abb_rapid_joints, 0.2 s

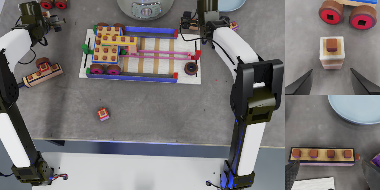R joints 10 124 96 -16 14 15, 579 -234 79, 70 -10 -71, -13 -99 0, 87. L joints 5 125 90 -9 -8 -8, 571 381 44, 66 19 -72, 28 -96 1, 50. Camera -2 -28 795, 35 2 -94, 3 -100 -1
T_ROB_R: MoveAbsJ [10.3,123.7,95.6,-16.1,13.7,14.9], vmax, fine, tool0;
T_ROB_R: g_MoveTo 87.3;
T_ROB_L: MoveAbsJ [5.4,125.3,89.6,-8.7,-7.9,-7.5], vmax, fine, tool0;
T_ROB_L: g_MoveTo 49.9;

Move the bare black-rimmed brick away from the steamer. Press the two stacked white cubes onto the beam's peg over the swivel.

T_ROB_R: g_MoveTo 88.2;
T_ROB_L: MoveAbsJ [5.4,124.9,89.4,-7.6,-7.8,-7.6], vmax, fine, tool0;
T_ROB_L: g_MoveTo 50.0;
